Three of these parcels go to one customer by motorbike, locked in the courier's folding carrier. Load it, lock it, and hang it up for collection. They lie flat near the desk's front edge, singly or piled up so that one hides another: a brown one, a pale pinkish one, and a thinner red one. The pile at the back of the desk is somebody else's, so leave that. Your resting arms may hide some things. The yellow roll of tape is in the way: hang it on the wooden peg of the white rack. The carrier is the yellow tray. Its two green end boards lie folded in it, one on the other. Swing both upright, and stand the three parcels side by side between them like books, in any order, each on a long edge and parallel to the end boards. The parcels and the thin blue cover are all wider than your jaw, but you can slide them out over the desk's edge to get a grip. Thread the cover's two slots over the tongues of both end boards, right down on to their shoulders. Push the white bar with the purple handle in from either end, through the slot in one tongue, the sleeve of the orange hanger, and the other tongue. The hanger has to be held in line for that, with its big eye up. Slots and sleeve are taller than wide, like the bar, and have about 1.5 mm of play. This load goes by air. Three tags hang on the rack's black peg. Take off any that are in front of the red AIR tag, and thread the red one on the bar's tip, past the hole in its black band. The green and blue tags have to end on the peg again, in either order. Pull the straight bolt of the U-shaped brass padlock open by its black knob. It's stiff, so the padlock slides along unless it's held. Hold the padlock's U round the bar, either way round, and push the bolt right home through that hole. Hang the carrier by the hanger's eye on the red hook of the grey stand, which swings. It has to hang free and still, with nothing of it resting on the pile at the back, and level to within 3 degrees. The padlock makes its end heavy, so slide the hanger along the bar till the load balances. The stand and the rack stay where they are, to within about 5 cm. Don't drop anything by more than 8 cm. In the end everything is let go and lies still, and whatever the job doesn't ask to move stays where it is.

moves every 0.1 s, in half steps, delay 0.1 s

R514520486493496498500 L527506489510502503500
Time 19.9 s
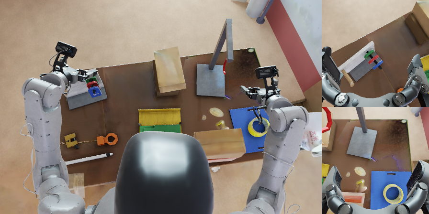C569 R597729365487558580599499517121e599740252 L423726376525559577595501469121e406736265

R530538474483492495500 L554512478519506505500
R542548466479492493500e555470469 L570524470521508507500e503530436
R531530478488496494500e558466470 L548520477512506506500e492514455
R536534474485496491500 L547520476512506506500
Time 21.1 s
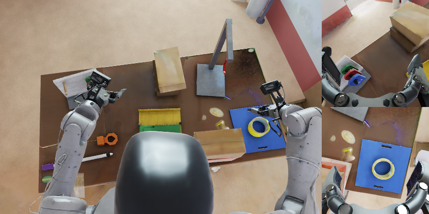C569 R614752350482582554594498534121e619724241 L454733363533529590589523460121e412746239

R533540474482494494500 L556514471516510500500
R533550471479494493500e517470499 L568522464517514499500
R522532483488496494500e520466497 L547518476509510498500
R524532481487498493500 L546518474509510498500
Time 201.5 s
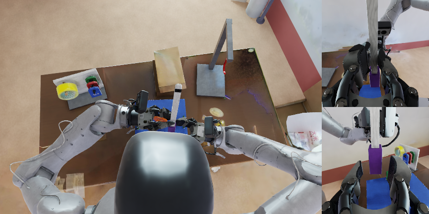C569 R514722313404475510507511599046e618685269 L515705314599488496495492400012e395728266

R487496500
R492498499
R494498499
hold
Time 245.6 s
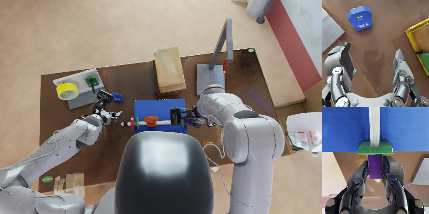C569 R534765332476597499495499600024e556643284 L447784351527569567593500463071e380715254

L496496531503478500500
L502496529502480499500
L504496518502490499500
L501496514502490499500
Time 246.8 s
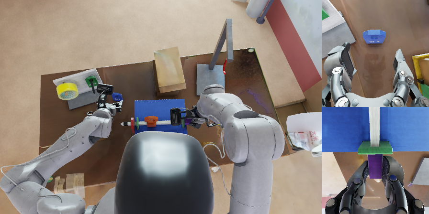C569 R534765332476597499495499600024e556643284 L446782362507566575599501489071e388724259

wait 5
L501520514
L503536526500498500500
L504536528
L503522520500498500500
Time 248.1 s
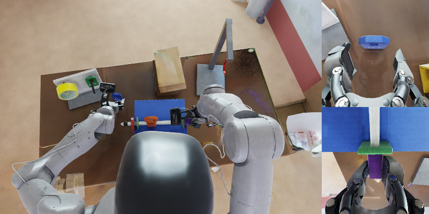C569 R534765332476597499495499600024e556643284 L447792368506567574600501491071e394729262

L504506515
L504506515
L501506514
L501506514
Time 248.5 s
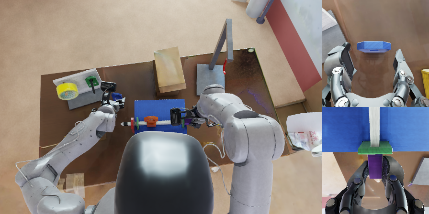C569 R534765332476597499495499600024e556643284 L447794370506567574600501491071e396730264

L502502509
L504498505
L502496503
L502496503
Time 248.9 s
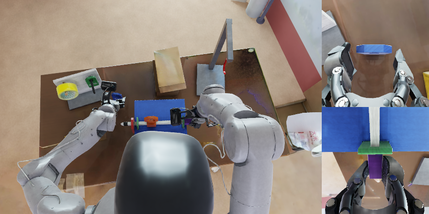C569 R534765332476597499495499600024e556643284 L447795372506567574600501491071e397730265

L501496504
L501496504
L500496503
L502496503
L502496503
L501496502
L501496502
L501496502
L501496502
L501496502501500502460
L501496502501500502460
L502496503500500500460
L502496503502500499460
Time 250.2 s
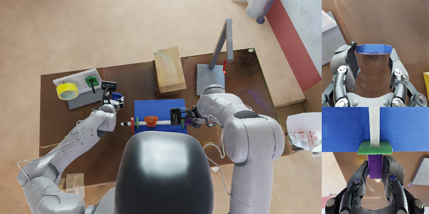C569 R534765332476597499495499600024e556643284 L447795372506567574600501491052e397730265

L502498503502500499460
L501500502500500500460
hold
hold
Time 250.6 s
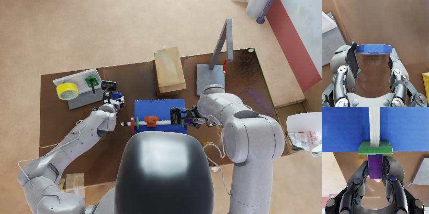C569 R534765332476597499495499600024e556643284 L447795372506567574600501491052e397730265

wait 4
L498460488
L496420475
L485416471502490499490
L475438469502482499490
L470464462502476499490
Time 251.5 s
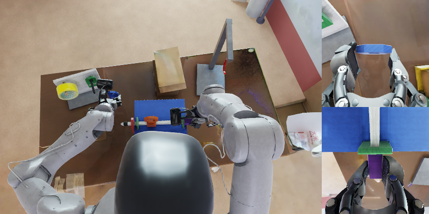C569 R534765332476597499495499600024e556643284 L445782368501567574600501497052e392726263

L463476460502472499490e494510469
L462482459500470500490e500516467
L462484461500470500490
L480490475502482499490
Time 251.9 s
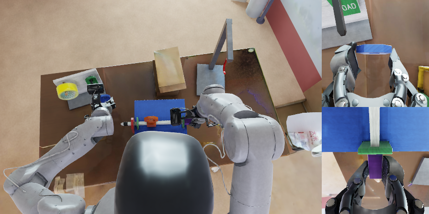C569 R534765332476597499495499600024e556643284 L436776360485566574598502519052e391728257

L481496479500484497490
L474494480499482498490
L478492482500482497490e538542465
L485496497500490497490e534532478
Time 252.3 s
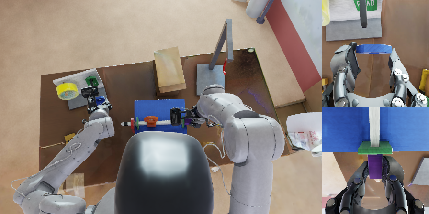C569 R534765332476597499495499600024e556643284 L431774356475565571595502531052e396735251

L491502507
L487502513500496500490
L489500511e528518496
L493496513500496500490e536524494
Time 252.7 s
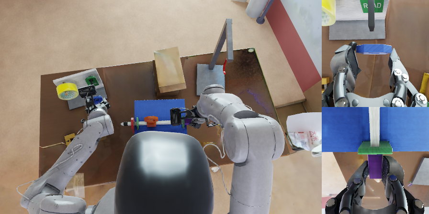C569 R534765332476597499495499600024e556643284 L429774358473565571594502534052e401739249

L492502509
L492502509
L492498506e518510496
L497498502e518512494
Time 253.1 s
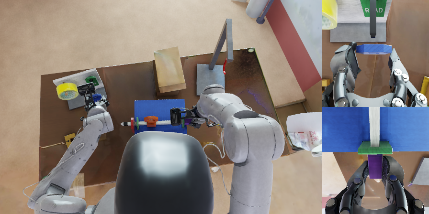C569 R534765332476597499495499600024e556643284 L428773360472566570593502535052e405742248

L500504497
hold
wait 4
L493504508
L490506516
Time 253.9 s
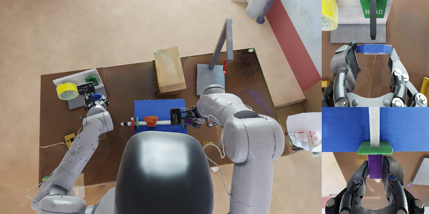C569 R534765332476597499495499600024e556643284 L427774360472566570593501536052e407743248

L487500528e533514510
L489496534e541516513
L493496523
L492496522
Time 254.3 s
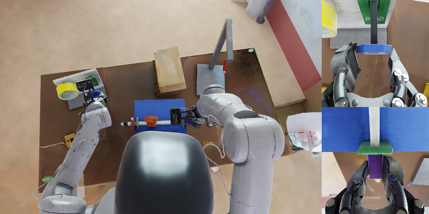C569 R534765332476597499495499600024e556643284 L425775365472566570593502535052e412745249

L492498522
L493498521e525508509
L495498519e528508506
L497500515
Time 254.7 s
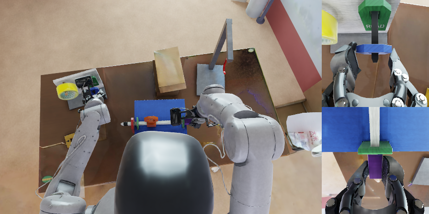C569 R534765332476597499495499600024e556643284 L424775369472566570594502535052e415746252

L492496516
L495496517
L496496514
L499496508
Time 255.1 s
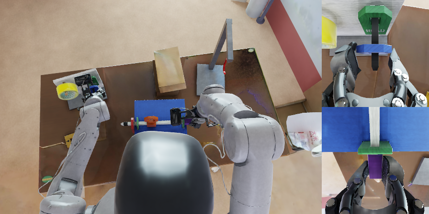C569 R534765332476597499495499600024e556643284 L423775371472566570593502536052e416746253

L499496506e508502501
L501496504
hold
hold
